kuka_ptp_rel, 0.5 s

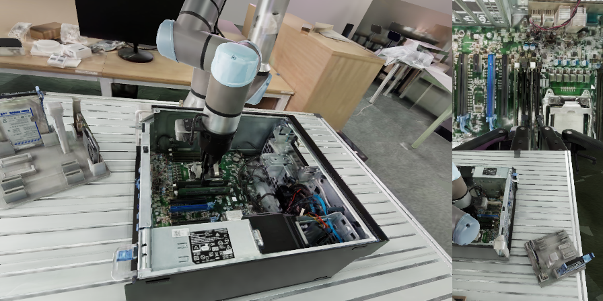R joints 60 -91 134 -133 -91 -119, 392 -74 68, -1 0 -100, -100 1 1, 9. Camera 769 -226 506, -69 34 -63, 25 94 23

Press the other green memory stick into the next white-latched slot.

PTP_REL {A1 0.07, A2 -4.02, A3 -3.46, A4 7.65, A5 -0.05, A6 0.07}
GRIP(52.7)
